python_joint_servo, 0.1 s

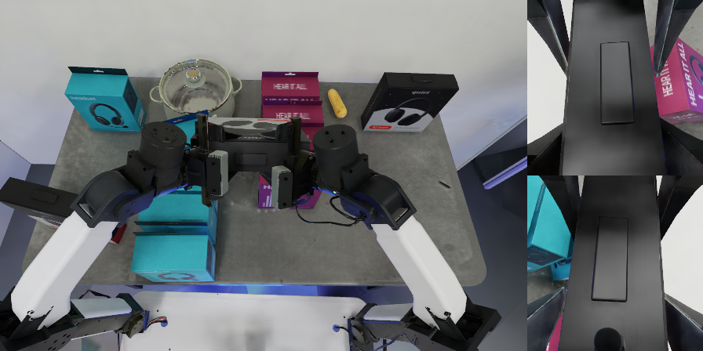R joints 42 85 109 -53 -9 -67, 297 -16 418, 52 70 -50, 67 3 75, 74. L joints -40 80 104 -52 7 66, 297 40 420, 58 -65 -49, -66 -1 -75, 62. Camera -9 -2 945, 44 -2 -90, 3 -100 4
right.servo_j([0.738, 1.477, 1.898, -0.926, -0.160, -1.162])
right.gripper.move(0.074)
left.servo_j([-0.691, 1.401, 1.809, -0.907, 0.128, 1.146])
left.gripper.move(0.062)

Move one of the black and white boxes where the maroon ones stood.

right.servo_j([0.738, 1.480, 1.905, -0.924, -0.150, -1.163])
right.gripper.move(0.033)
left.gripper.move(0.022)
